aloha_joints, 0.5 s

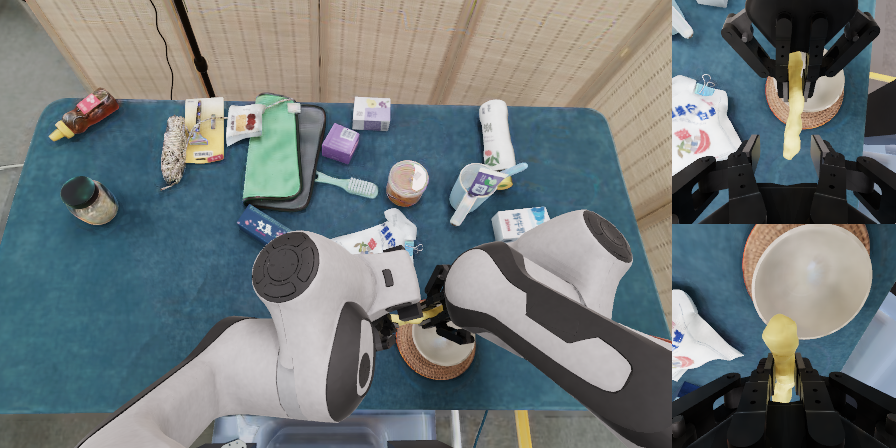R joints 24 -17 -25 -163 25 138 15, 322 -185 127, -11 40 -91, -98 -17 4, 16. L joints -20 -8 -27 -151 -50 156 31, 324 -108 173, 3 -42 -91, -99 -16 4, 46. Camera 210 -8 831, 37 -3 -93, -2 -100 3
[-0.355, -0.139, -0.464, -2.631, -0.864, 2.717, 0.550, 0.54, 0.412, -0.294, -0.444, -2.850, 0.444, 2.414, 0.256, 0.18]

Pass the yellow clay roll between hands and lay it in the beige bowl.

[-0.350, -0.172, -0.457, -2.641, -0.848, 2.686, 0.537, 0.54, 0.363, -0.189, -0.602, -2.863, 0.471, 2.430, -0.039, 0.00]
